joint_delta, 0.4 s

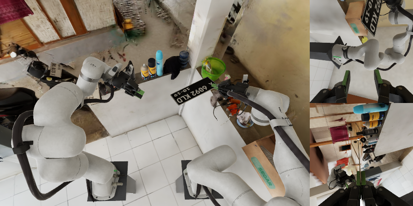R joints 25 -62 -56 -152 26 129 7, 402 -370 410, 55 77 -32, -25 -22 -94, 4. L joints -21 -10 17 -129 -59 81 38, 358 45 403, -44 -84 -32, -16 -28 95, 50. Camera -138 -30 1186, 49 0 -87, -2 -100 -1

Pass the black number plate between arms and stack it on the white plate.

R781456327533560494329496 L478516475574514491449499
